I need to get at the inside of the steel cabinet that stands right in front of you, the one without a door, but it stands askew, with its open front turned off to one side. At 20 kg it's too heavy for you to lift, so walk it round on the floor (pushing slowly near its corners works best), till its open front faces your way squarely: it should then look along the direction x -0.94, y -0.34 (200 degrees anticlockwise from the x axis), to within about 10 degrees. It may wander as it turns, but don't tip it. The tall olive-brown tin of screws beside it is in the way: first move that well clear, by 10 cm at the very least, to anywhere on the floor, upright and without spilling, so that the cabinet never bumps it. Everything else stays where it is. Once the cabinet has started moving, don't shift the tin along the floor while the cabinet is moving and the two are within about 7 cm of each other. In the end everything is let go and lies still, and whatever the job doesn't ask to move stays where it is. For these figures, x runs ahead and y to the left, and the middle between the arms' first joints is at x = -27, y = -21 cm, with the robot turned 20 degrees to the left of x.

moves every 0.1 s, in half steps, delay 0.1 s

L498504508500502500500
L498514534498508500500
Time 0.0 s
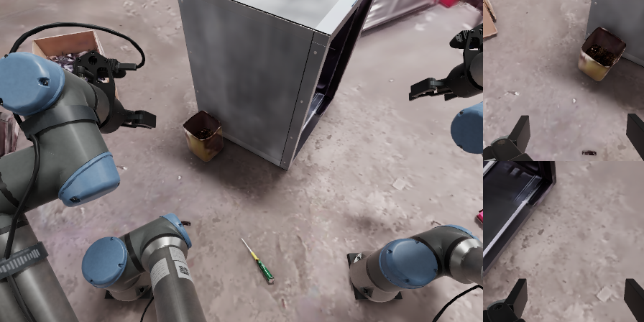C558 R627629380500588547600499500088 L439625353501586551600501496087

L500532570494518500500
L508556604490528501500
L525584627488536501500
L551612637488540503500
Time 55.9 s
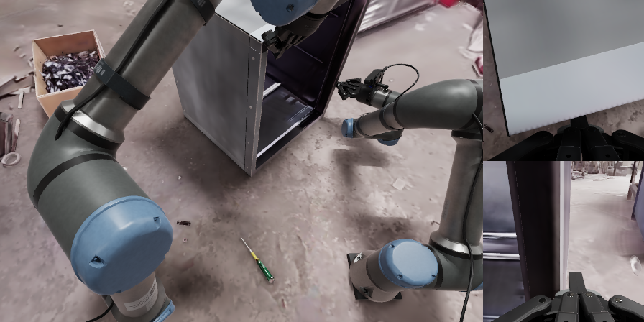C558 R599691464430524567569498572000 L524599384479590537587500549001

R483498487500500500500 L482492507
R481500489 L480492507
R479500487 L474492509502502500499
R479500491 L482492509
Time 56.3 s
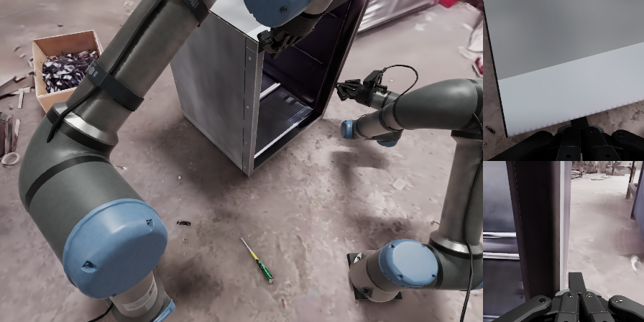C558 R598691463431524568570498572000 L522599384479590537588501547001

R481500491 L482492507
R477502489500500500500 L480492507504500502500
R481500491 L480492507
R477502487500500500500 L480492507502502502500
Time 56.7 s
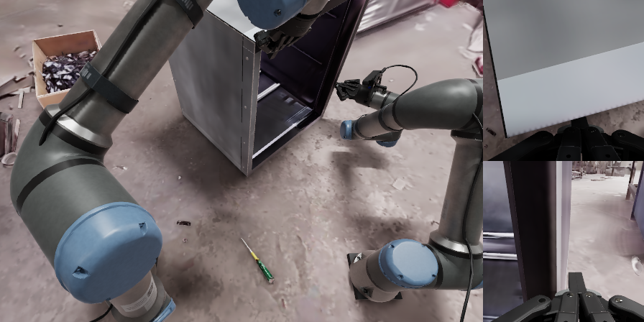C558 R597691462431524569570498571000 L520599384480590538589501546001

R483498491 L480492507
R483498489500500500500 L478490507
R481498487 L474492509502502500499
R481498489500500502500 L474490507
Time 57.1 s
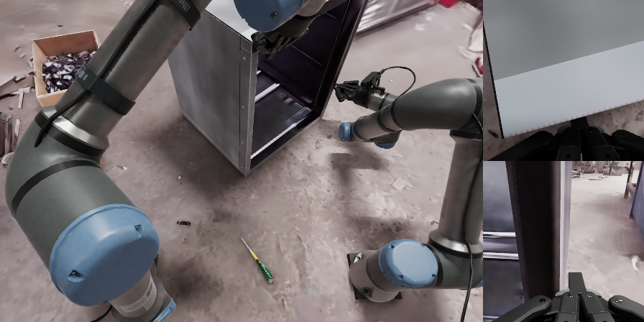C558 R596691461432524570571498570000 L520600384479590538589501546001

R479498487 L466490510502504500499
R483500489 L478488507
R481500489500498500500 L464492508
R485500491 L480494507
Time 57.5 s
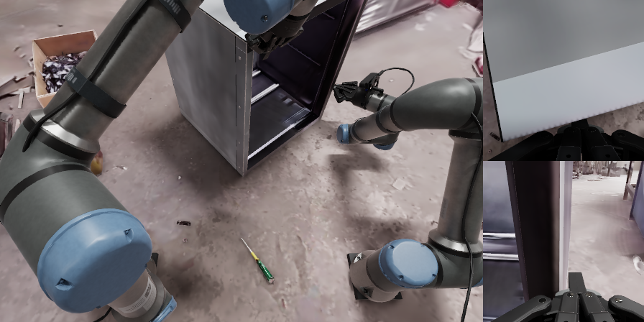C558 R594691460433524570572498570000 L517600384480590538590501544001

R485500491498500500500 L470492508504502500499
R485500491 L478492507
R481500491500500500500 L468492508
R486500493 L478490507
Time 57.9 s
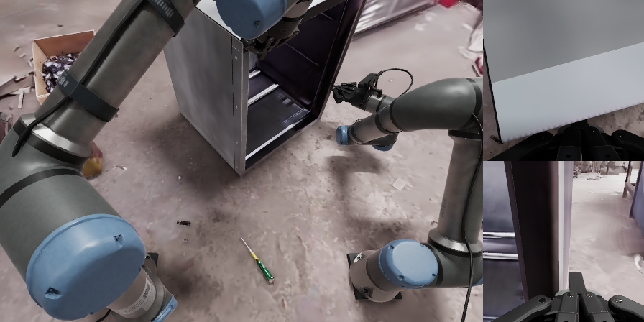C558 R593691459434524571573498569000 L515600384481590539591500542001

R483500491500500500500 L470494508502502500499
R487500491 L480494507
R485500491500500502500 L474494507
R486500493 L482492505
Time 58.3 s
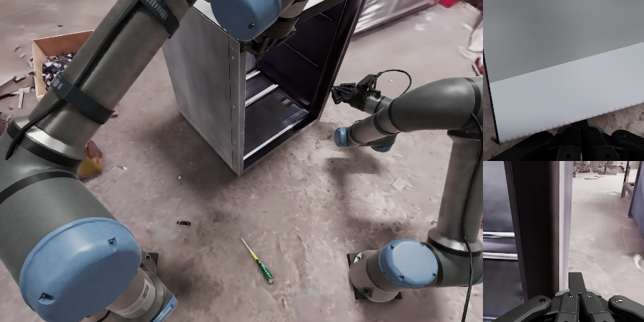C558 R592691458435524572573498568000 L514601385482590540591500541001

R481500491500500502500 L474492507502502502499
R486502493 L486494505
R481502491498502500500 L478496505
R479502489 L480494505
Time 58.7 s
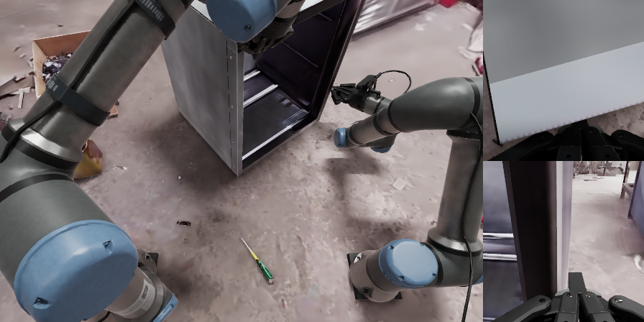C558 R592691458435524572574498567000 L512601385482590540592500540001

R477500489 L472496505502502500499
R475500485500502500500 L480492503
R473498485 L476492503
R500500500500500500500 L500500500500500500500
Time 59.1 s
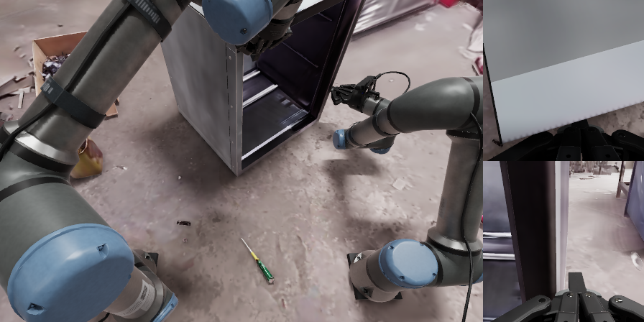C558 R592692458437524574576498565000 L511601384483590540592500539001

R500500500500500500500 L500500500
R502500502 L512500497
R504502504 L504498500
R504498506 L504498498
